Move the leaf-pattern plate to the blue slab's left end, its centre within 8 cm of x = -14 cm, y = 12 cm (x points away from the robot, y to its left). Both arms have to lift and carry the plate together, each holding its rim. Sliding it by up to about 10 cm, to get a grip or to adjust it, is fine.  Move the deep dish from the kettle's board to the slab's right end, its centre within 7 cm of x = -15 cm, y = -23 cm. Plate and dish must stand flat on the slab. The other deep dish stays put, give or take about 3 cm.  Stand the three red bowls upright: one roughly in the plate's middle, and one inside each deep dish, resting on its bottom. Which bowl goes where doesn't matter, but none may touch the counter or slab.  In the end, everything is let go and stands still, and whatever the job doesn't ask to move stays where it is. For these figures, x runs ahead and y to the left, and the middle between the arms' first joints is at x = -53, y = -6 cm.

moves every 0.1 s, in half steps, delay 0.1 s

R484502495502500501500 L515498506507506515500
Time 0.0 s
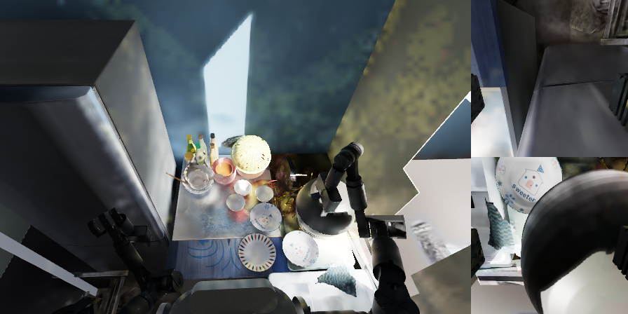C548 R593724377500600496496504600080e634719349 L389774355501600500400501498080e417767310

R463506493504500501500 L536494509514512528500
R436508485508500503500e480500507 L565494513522520541500e518532429
R417510481509500504500e476498509 L582494521529524551500e506540410
R413514476509502504493 L594500527536530552500
R405516474509504504493 L607504534542532548500
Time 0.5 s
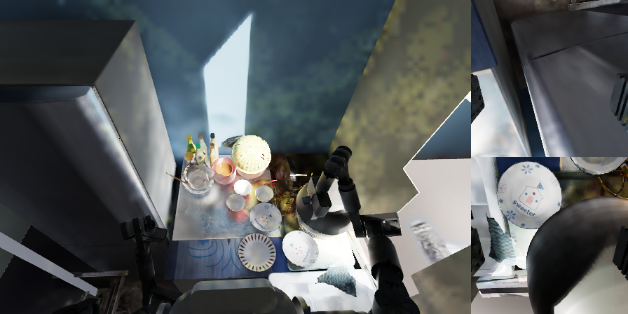C548 R581726373498600501499499600078e629720351 L401771363467591524407464507080e419772297

R404526469508512506493e448516506 L618510539545534536500e466534408
R405532464505520506495e456516502 L620516546549538528500e430530433
R428544462501532506495 L606518551551540522494
R440554460497544508500 L608520552552544514494
R454562461491550508495 L596522548551546508495e397514461
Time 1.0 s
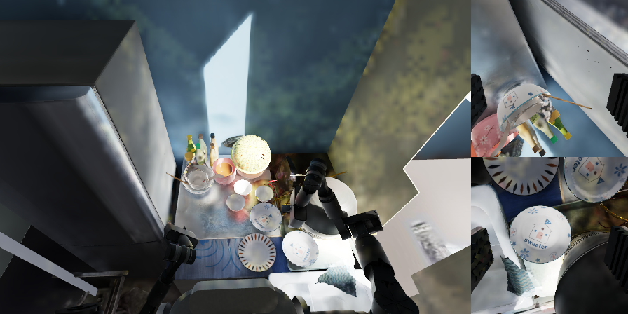C548 R559733366494600507522494597069e617725351 L431770379462554575424436508076e409780278

R467562463490552510500e505544474 L587522544549546504500e385506477
R473562463490552510500e565498486 L572518538548548506500
R483562465491552506500 L562516531547550507500
R490560470490552503495 L547512520546550512495
R491558471490552503495e576442499 L538510513544548515495
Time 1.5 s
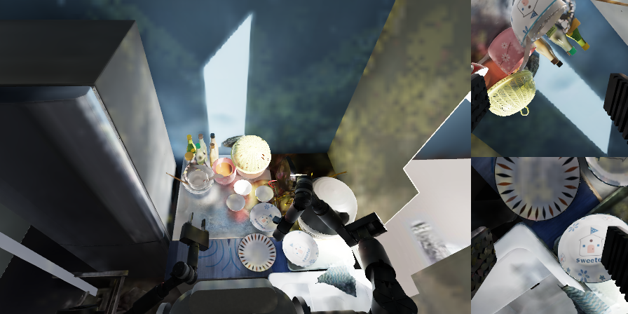C548 R549749355488599502566507574064e624728347 L455772391503509600430429509072e382780273

R484560468491554506495e572432501 L533506502541550522495
R490558470492554504500 L529504494540550530500
R487558468492552504500 L525500486537550535500
R485558467491552506500 L524502478536548539500
R483558465491552506494 L522500474531548543495e418438561
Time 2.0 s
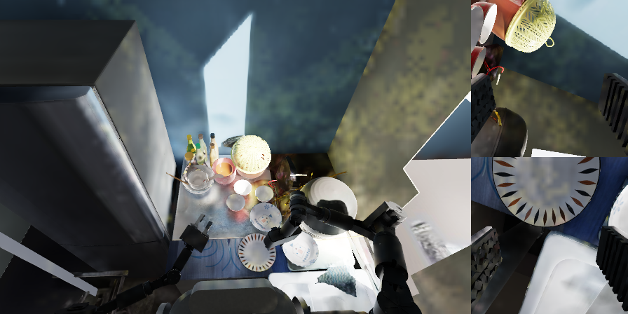C548 R543764347482598501594517530059e638714348 L466773389552481583455411508066e358770281

R485558467491552506495 L525506469528546550495
R485558469491552506500 L525508466520544550495
R489558472491550506500 L533510462514546552500
R493554475490550507500 L540516460505544554500
R503554480490552507500 L546520457500542554500
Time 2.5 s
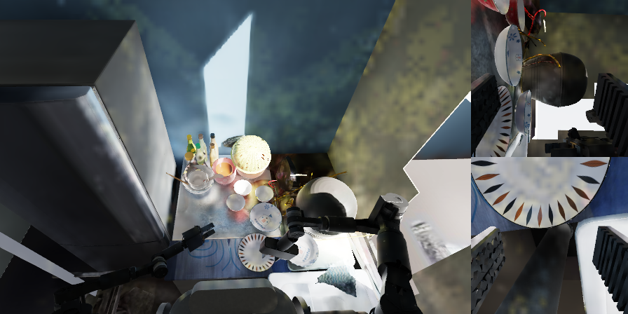C548 R539778340477597503595523478055e642705349 L475779378587505549504400502059e342754298

R511552488491552506500 L557524453490538554495
R519550494491552506500 L564530453484534555495
R522548497490550507500 L576534441478526551495
R527546497490548507500 L579538437477524555500
R520536497491538506500e522510484 L565524439487516545500
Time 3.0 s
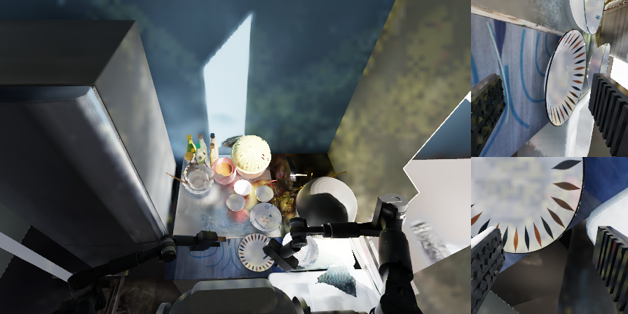C548 R542790340473596508571525434054e645705347 L487794365579559516558419509053e352753311

R515528496495528504500 L550508445497508535500e582508541
R507516498498514503500 L529502464498504516500e549514511
R500506493 L525488479
R499502494 L509492492
R498502496 L508494493
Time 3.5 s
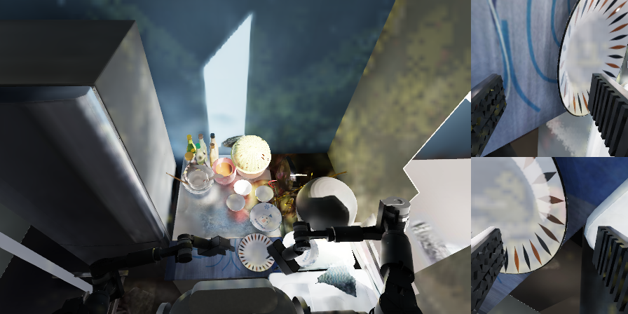C548 R544794340472596510558525422054e649706344 L494797356565575509575434508052e366753320

R498502496 L508492493
R498500496 L509492494
L505496496
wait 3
R501518496500500500489 L521510498
R501534496500500500489 L541518495
R500540493498500499490 L548528493500500500482
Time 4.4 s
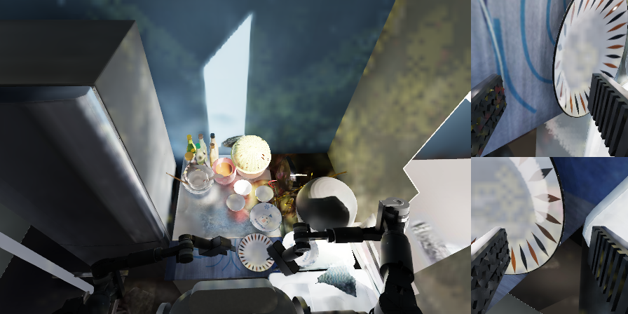C548 R544797339472595510558525422047e649707344 L497798356566575509574434508052e368753320

R496538495498500499493 L545534496500500500482
R494534498500500500492e485506507 L536534499497500500487
R494528498500500500494e484502508 L527528500498502499492
R494524501500500500494 L523524502500502500492
R493522500500500500495 L520522500500500500494
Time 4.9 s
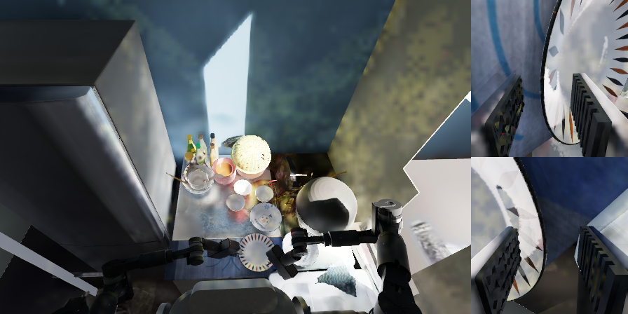C548 R544806339473596509558524422034e647711344 L506806356566575509574434509028e377756320

R496514499498500499467 L514512501500500500473e516510492
R498504499500500500469 L506506499500500500475
R495504496499500502485e488494509 L504500498500500500491
R498498499500500500493e490488510
R500500500500500500493 L500500500
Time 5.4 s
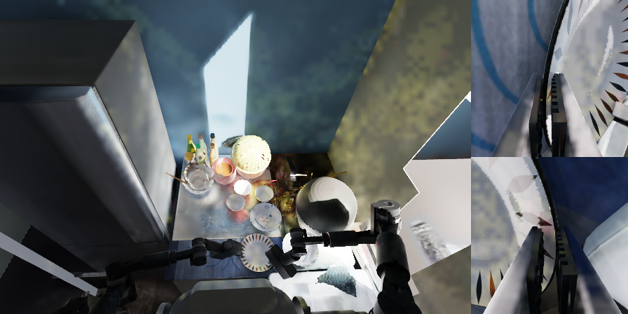C548 R544807339472596510558525422007e646712344 L509808356566574509574433509005e380758319

R500500500500500500493 L500500500
hold
hold
R499500502500500500514
R499500502500500500512
R496504502500500500507
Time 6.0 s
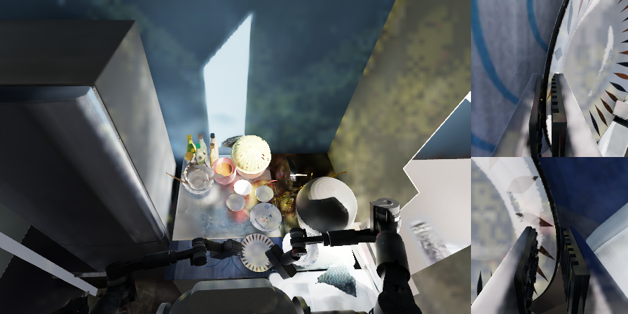C548 R544807339472596510558525422017e646711345 L509808357566575509574433509005e380758320

R496508502
R496506502500500500480
R499504502500500500479e491488508
R499500502500500500489e494486508
R499500502500500500489
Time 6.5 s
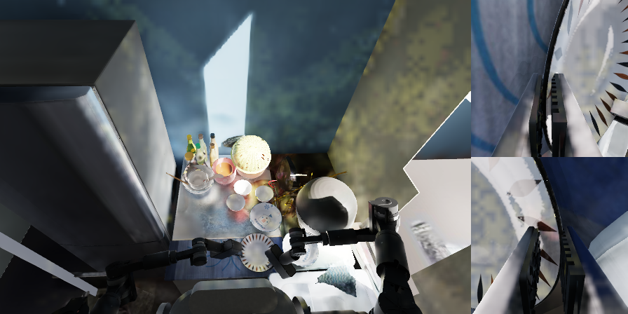C548 R544808340473596510557525422011e645710346 L509808357566575509574433508005e380758320

R499500502500500500489
hold
R500474500 L500474500
R500450500 L500448500
R473436503 L476434502
R449432505 L450432503
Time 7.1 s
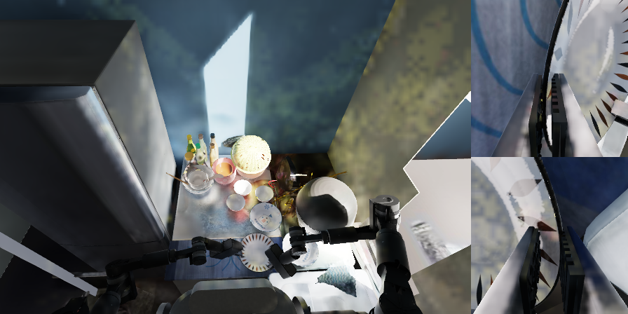C548 R543802339473596509558523422011e642708347 L508802355565575508575434510005e378756320

R409458502 L412460502
R380486501 L384488502
R366498496e378566524 L370502501
R368498494e381574509 L370504501e395492440
R366500490 L367506501e400490434
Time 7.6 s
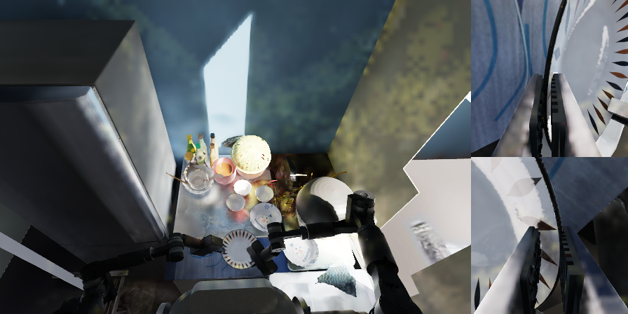C548 R518795340473596510558524422011e620712354 L483794356566575509574433509005e356751316

R367500491 L370506498
R366498493e376554486 L368506500
R368498494e380560474 L367504501
R367500489 L368504500
R367500489 L368504500e426464425
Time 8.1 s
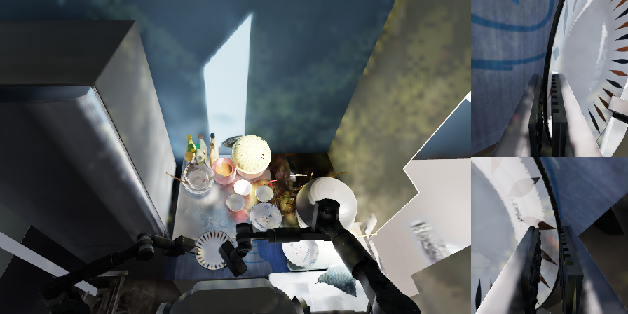C548 R485796339473596509558524422011e591725352 L450795355566575508574433509005e333745300

R390516491e400534461 L390522501e448480432
R413530493e423544456 L414540499
R451544489 L452552497
R484554491 L484554498
R498540496 L500540497
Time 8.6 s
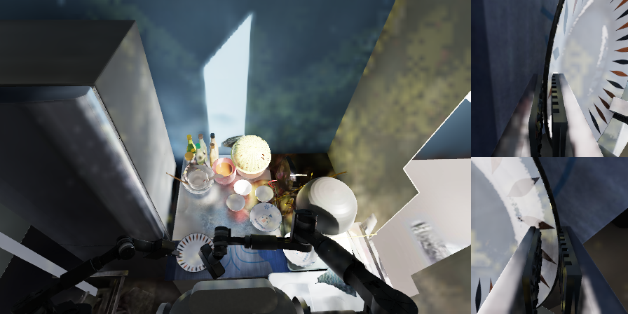C548 R465804338473596509558524422010e570733344 L430803355566575509574434509005e322740287

R501526498 L501526498
R501512498500500500521e502520487 L500514500500500500519
R500506500500500500521e503520490 L501506498500500500520e507514490
R500504497499500502512 L500502500500500500510e507514490
L501500498
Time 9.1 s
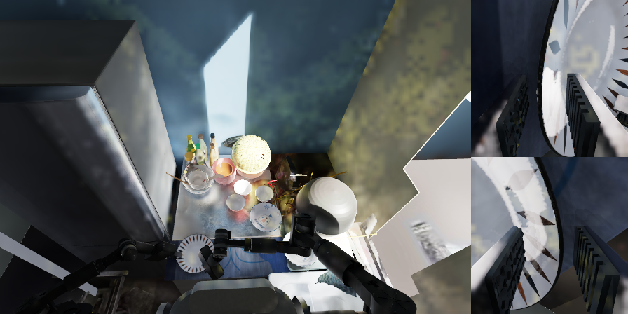C548 R464808339472595510557525422030e570736342 L430808355566575509574434509024e323742285

hold
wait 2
R507474498 L488474499
R514448498500498497500 L478446496
R550442502500484490500 L493430522499496504506
R583444509500470483500e542470531 L513422549500492507506
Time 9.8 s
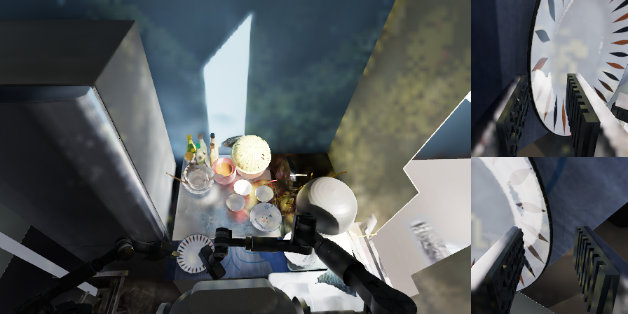C548 R467802337473596508560523424030e572734344 L428802354565576508575435511025e323741286

R610462519501462476505e553470529 L556442579500488510506
R620478519500456473505 L584470595499484512500
R627484524500454470505 L602478598499486512505e603526616
R627484524501454468500 L603480596497486510500e612516615
R627484524503454470500e550470520 L606478596497486510505
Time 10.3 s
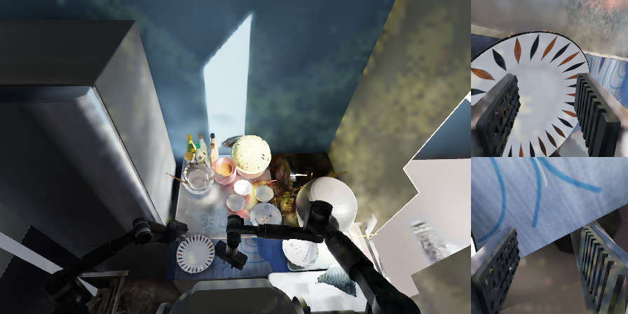C548 R496794340496600500589504454037e585725352 L443792375555582514579443524035e338742309

R628484522500452470500e551476515 L603478596498486513500
R626486518498454469506 L603476596498484513500
R626486521500454470506 L603478596496484512500
R627484519500452470505 L603478596496486512507
R629484521503454470500 L602478595498486513507
